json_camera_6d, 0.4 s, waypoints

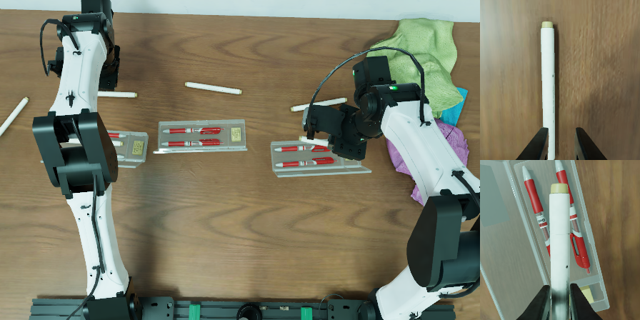R 198 -36 879, -25 23 94, 21 -94 28, 12. L -319 -189 962, -26 17 95, 5 -98 19, 18. Camera 930, 2 -32 -95
{"right": {"position": [0.198, -0.036, 0.879], "rotation": [-0.945, -0.267, -0.187, 0.209, -0.936, 0.283], "gripper": 0.012}, "left": {"position": [-0.319, -0.189, 0.962], "rotation": [-0.964, -0.097, -0.246, 0.050, -0.981, 0.190], "gripper": 0.018}}

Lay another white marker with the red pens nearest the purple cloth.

{"right": {"position": [0.154, -0.031, 0.921], "rotation": [-0.950, -0.011, -0.311, -0.078, -0.959, 0.273], "gripper": 0.000}, "left": {"position": [-0.323, -0.182, 0.965], "rotation": [-0.962, -0.106, -0.252, 0.051, -0.975, 0.217], "gripper": 0.017}}
